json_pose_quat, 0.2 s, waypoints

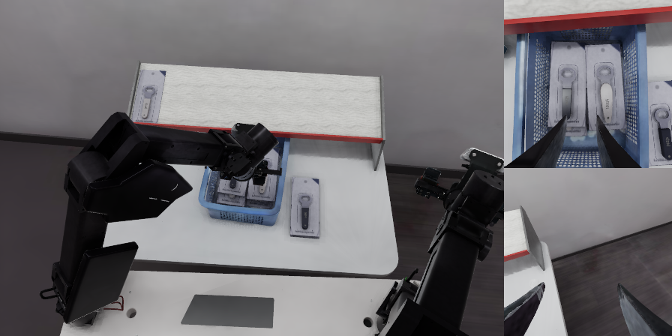R 258 -443 205, 78 -35 -52, -41 -91 -1, 88. L 339 2 90, 47 -5 -88, -11 -99 0, 35. Camera -215 -36 943, 55 2 -83, 5 -100 1
{"right": {"position": [0.258, -0.443, 0.205], "rotation": [0.099, 0.853, -0.187, 0.477], "gripper": 0.088}, "left": {"position": [0.339, 0.002, 0.090], "rotation": [0.015, 0.969, -0.052, 0.241], "gripper": 0.035}}

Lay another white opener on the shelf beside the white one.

{"right": {"rotation": [0.102, 0.853, -0.187, 0.477]}, "left": {"position": [0.339, 0.000, 0.088], "rotation": [0.019, 0.969, -0.053, 0.240], "gripper": 0.036}}
